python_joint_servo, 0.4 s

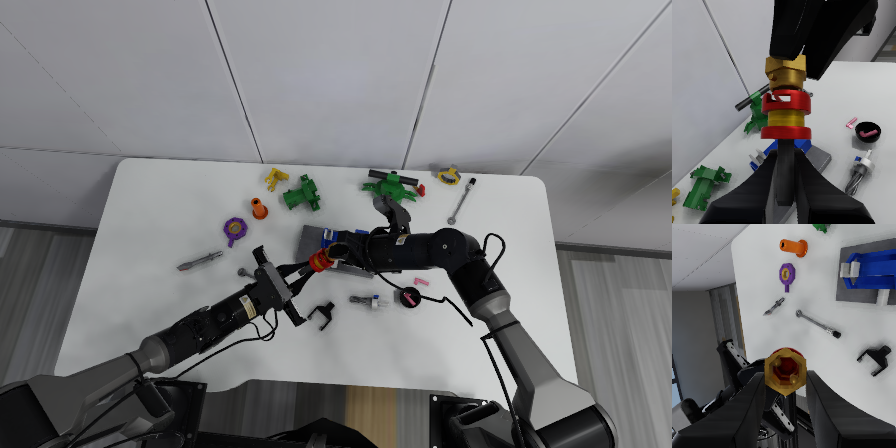R joints 24 84 -68 48 57 11, 278 -40 275, 14 75 -65, -8 -65 -76, 31. L joints -43 79 -28 14 -27 6, 265 24 217, 61 -72 -33, -79 -55 -26, 12. Camera 58 -45 958, 38 3 -92, 5 -100 -1
right.servo_j([0.423, 1.473, -1.191, 0.831, 0.987, 0.198])
right.gripper.move(0.031)
left.servo_j([-0.748, 1.372, -0.495, 0.236, -0.478, 0.105])
left.gripper.move(0.012)

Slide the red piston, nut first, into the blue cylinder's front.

right.servo_j([0.428, 1.492, -1.183, 0.835, 0.978, 0.194])
right.gripper.move(0.000)
left.servo_j([-0.746, 1.368, -0.496, 0.233, -0.485, 0.115])
left.gripper.move(0.000)
